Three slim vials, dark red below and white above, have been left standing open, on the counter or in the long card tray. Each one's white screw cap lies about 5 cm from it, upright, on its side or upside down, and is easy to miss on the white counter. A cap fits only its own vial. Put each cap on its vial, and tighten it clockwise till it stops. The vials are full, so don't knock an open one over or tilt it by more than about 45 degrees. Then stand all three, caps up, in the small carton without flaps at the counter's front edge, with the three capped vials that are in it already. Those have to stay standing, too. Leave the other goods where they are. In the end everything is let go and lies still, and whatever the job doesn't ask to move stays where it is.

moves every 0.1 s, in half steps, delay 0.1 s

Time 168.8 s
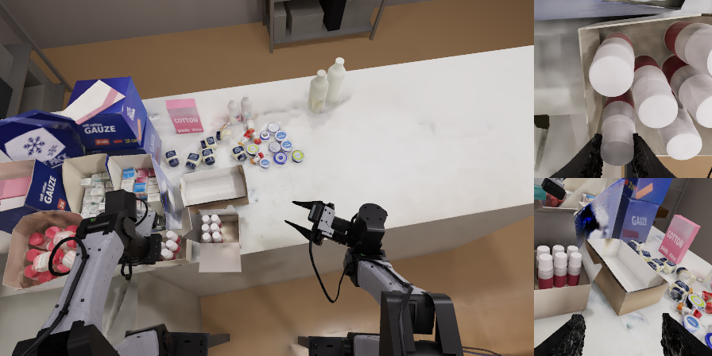C564 R513680316410512541537474589049 L424703293500600501600500508022

hold
hold
hold
hold
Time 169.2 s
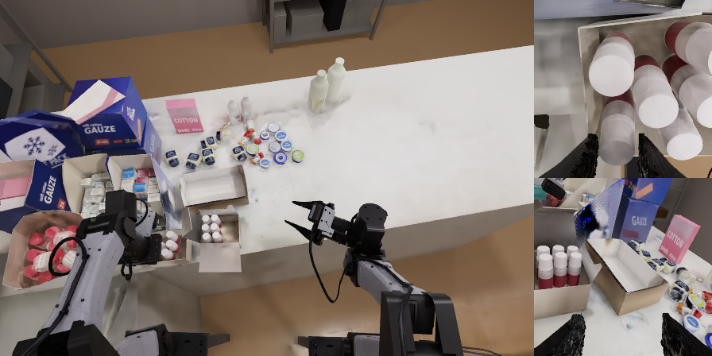C564 R513680316410512541537474589049 L424703293500600501600500508027

hold
L502470486496500499500
L504440474492500499500
L507416471492500499500
L504400474
L506396464496500499510
L507396455496502499510
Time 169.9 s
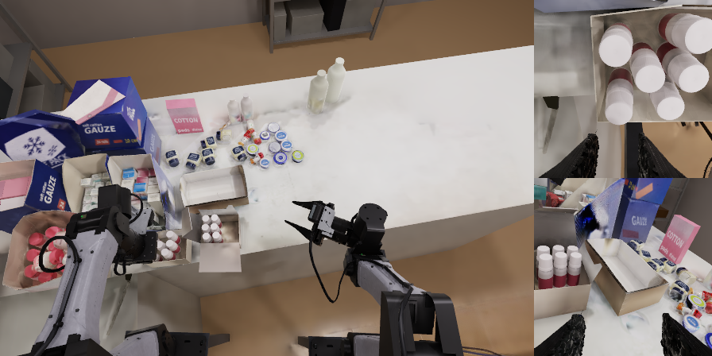C564 R513680316410512541537474589049 L424694292500600500600500508029

L510400451498500500506
L512402451500500500500
L509418465506502501500
L505430481510500502500
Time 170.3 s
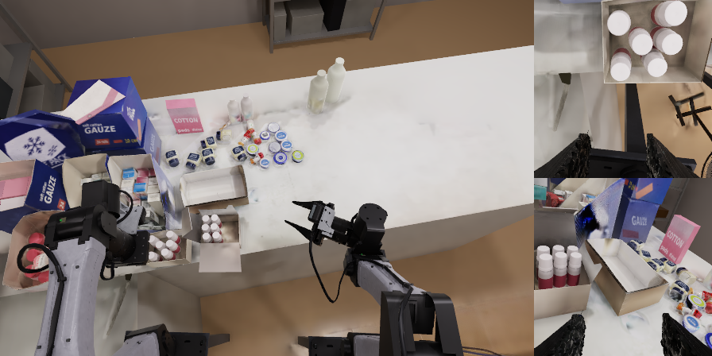C564 R513680316410512541537474589049 L425680288499600503600501508037

L505464483500500500500
L504488484492502499500
L504496484490502496500
L504494486492502497500
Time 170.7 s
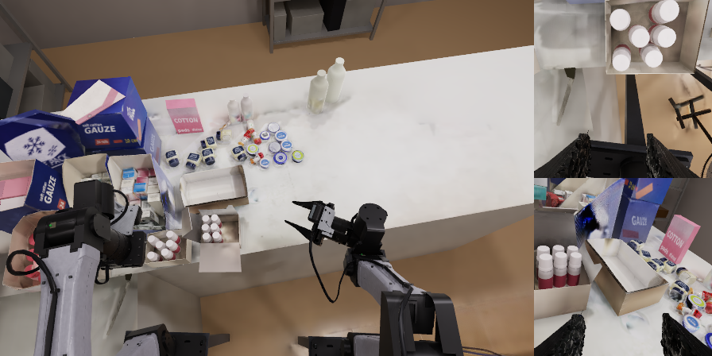C564 R513680316410512541537474589049 L425676287498600504600501508037

L504492488
L504492488
L504492488
L506492489
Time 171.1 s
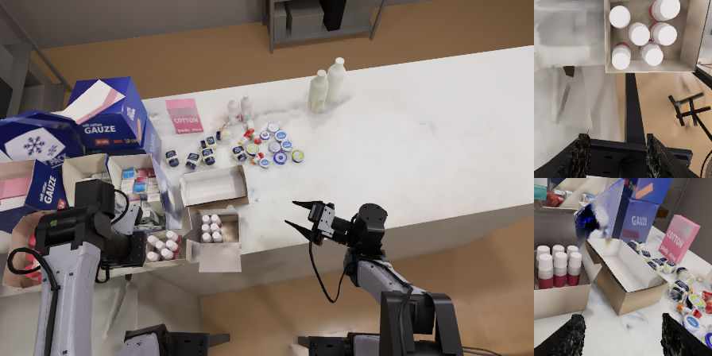C564 R513680316410512541537474589049 L425677287499600503600501508037

L505492491
L503492496
L502492500
L502494502
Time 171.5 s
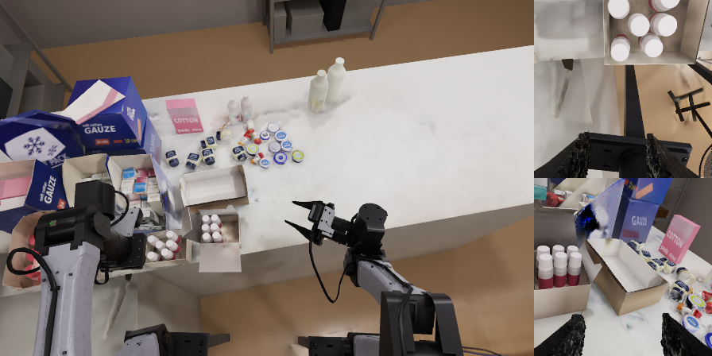C564 R513680316410512541537474589049 L425676286499600501600501508037

hold
hold
hold
hold
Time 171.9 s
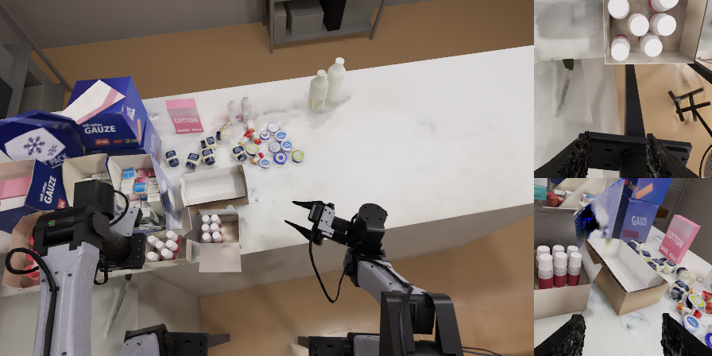C564 R513680316410512541537474589049 L425675286499600501600501508037

hold
hold
hold
hold
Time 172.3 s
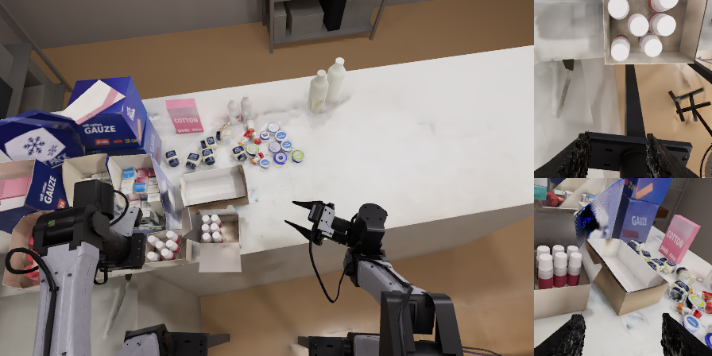C564 R513680316410512541537474589049 L425675286499600501600501508037

hold
hold
hold
hold
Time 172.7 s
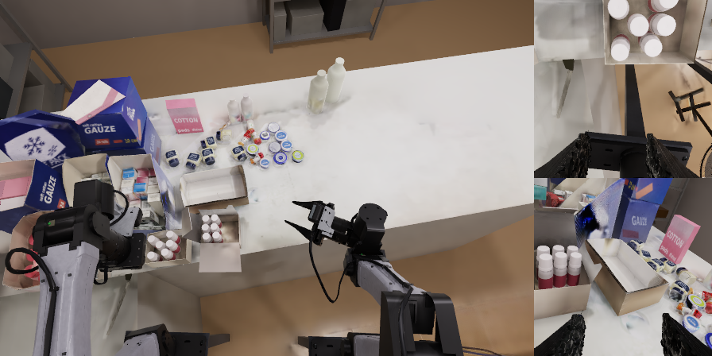C564 R513680316410512541537474589049 L425675286499600501600501508037

hold
hold
hold
hold
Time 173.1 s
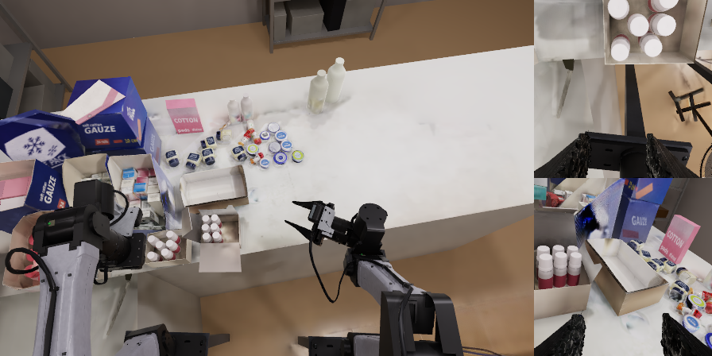C564 R513680316410512541537474589049 L425675286499600501600501508037

done
